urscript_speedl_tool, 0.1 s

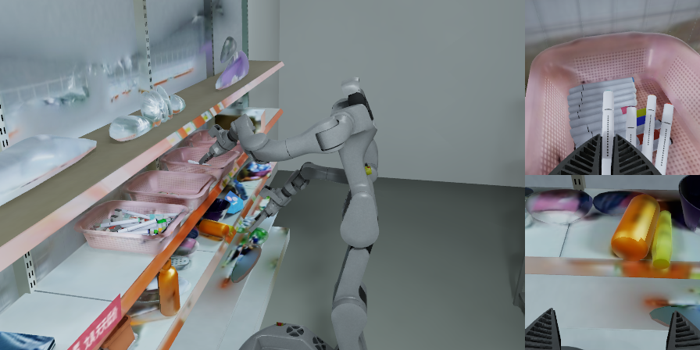R -43 1033 2108, -64 76 12, 19 0 98, 119. L -295 726 2172, -64 65 40, 54 1 84, 12. Base. Camera 803, 0 34 94, 100 0 0

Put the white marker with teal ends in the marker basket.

speedl(in_tool([0.000, 0.000, 0.000, 0.00, 0.00, 0.00]), a=5) # right
rq_move(2) # right
speedl(in_tool([-0.046, 0.010, 0.092, 0.01, -0.01, 0.02]), a=5) # left
rq_move(255) # left
set_base([0.000, 0.000, 0.00])
